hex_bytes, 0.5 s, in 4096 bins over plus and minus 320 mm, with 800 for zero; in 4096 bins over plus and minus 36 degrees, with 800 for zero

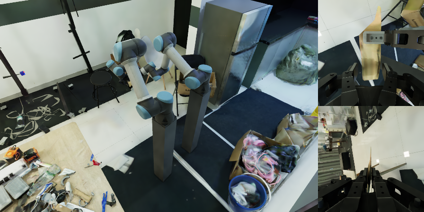R -299 1113 1512, -83 50 -27, 48 87 15, 8. L -298 1096 1451, 48 86 14, 82 -50 27, 46. Camera 1265, 0 70 72, 100 0 0

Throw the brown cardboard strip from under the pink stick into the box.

81C82E7237CA802856FEF7626E55DC80080080075F
